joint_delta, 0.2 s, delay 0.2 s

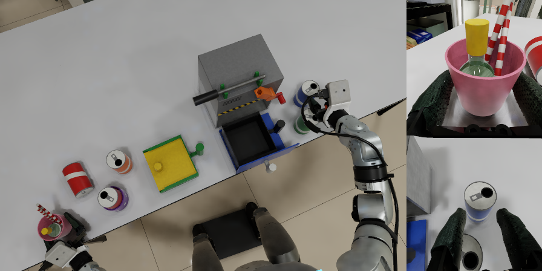R joints -24 -43 -12 12 39 59 1, 391 -329 112, 79 -10 -60, -13 -99 0, 36. L joints -11 33 41 45 -15 -11 -22, 306 451 35, 89 43 -16, 45 -89 4, 62. Camera 175 81 869, 28 -10 -96, -33 -94 0

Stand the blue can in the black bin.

R500500500500500500500501 L469524498624521415479459
